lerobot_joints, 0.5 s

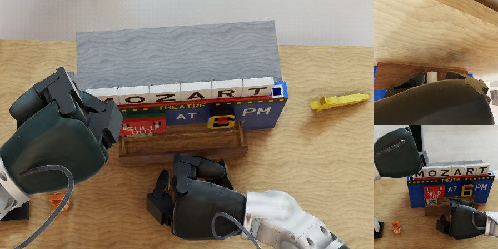R joints -43 -41 64 8 -99 1 -40, 327 0 105, 71 30 -64, -40 92 -1, 34, tips -27 57 126, -27 99 124, -58 39 54. L joints -73 78 -65 -14 58 -5 20, 365 115 292, 87 7 -50, 8 -100 -1, 4, tips 11 77 121, 10 82 120, 46 35 50. Camera 144 -8 880, 31 0 -95, 2 -100 0
{"right_j1.pos": -42.8, "right_j2.pos": -41.4, "right_j3.pos": 63.9, "right_j4.pos": 7.9, "right_j5.pos": -98.7, "right_j6.pos": 0.9, "right_j7.pos": -39.7, "right_grip.pos": 35, "right_thumb_x.pos": -27.2, "right_thumb_y.pos": 57.0, "right_thumb_z.pos": 125.7, "right_index_x.pos": -27.3, "right_index_y.pos": 98.7, "right_index_z.pos": 123.6, "right_middle_x.pos": -57.8, "right_middle_y.pos": 39.1, "right_middle_z.pos": 53.5, "left_j1.pos": -73.4, "left_j2.pos": 78.4, "left_j3.pos": -65.4, "left_j4.pos": -13.7, "left_j5.pos": 58.3, "left_j6.pos": -4.8, "left_j7.pos": 19.7, "left_grip.pos": 4, "left_thumb_x.pos": 11.3, "left_thumb_y.pos": 76.6, "left_thumb_z.pos": 121.3, "left_index_x.pos": 9.6, "left_index_y.pos": 82.1, "left_index_z.pos": 120.1, "left_middle_x.pos": 46.4, "left_middle_y.pos": 34.9, "left_middle_z.pos": 50.4}

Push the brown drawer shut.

{"right_j1.pos": -48.7, "right_j2.pos": -34.9, "right_j3.pos": 67.3, "right_j4.pos": 25.5, "right_j5.pos": -95.0, "right_j6.pos": 5.4, "right_j7.pos": -47.9, "right_grip.pos": 41, "right_thumb_x.pos": -27.1, "right_thumb_y.pos": 57.2, "right_thumb_z.pos": 125.7, "right_index_x.pos": -27.1, "right_index_y.pos": 97.9, "right_index_z.pos": 123.4, "right_middle_x.pos": -57.8, "right_middle_y.pos": 39.1, "right_middle_z.pos": 53.5, "left_j1.pos": -73.3, "left_j2.pos": 78.4, "left_j3.pos": -65.4, "left_j4.pos": -13.7, "left_j5.pos": 58.2, "left_j6.pos": -4.8, "left_j7.pos": 19.7, "left_grip.pos": 0, "left_thumb_x.pos": 11.3, "left_thumb_y.pos": 76.6, "left_thumb_z.pos": 121.3, "left_index_x.pos": 9.6, "left_index_y.pos": 82.2, "left_index_z.pos": 120.2, "left_middle_x.pos": 46.4, "left_middle_y.pos": 34.9, "left_middle_z.pos": 50.4}
